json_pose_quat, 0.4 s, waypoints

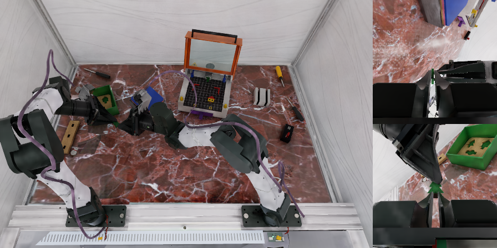R 305 234 132, 34 93 -13, 77 -35 -53, 9. L 329 273 132, 29 -72 -63, 26 -58 77, 4. Camera -120 2 857, 51 -1 -86, 0 -100 1
{"right": {"position": [0.305, 0.234, 0.132], "rotation": [0.515, -0.710, -0.243, -0.414], "gripper": 0.009}, "left": {"position": [0.329, 0.273, 0.132], "rotation": [0.422, 0.884, 0.185, 0.077], "gripper": 0.004}}

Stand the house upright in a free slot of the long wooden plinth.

{"right": {"position": [0.305, 0.232, 0.136], "rotation": [0.517, -0.706, -0.239, -0.420], "gripper": 0.034}, "left": {"position": [0.325, 0.275, 0.132], "rotation": [0.417, 0.886, 0.185, 0.082], "gripper": 0.000}}
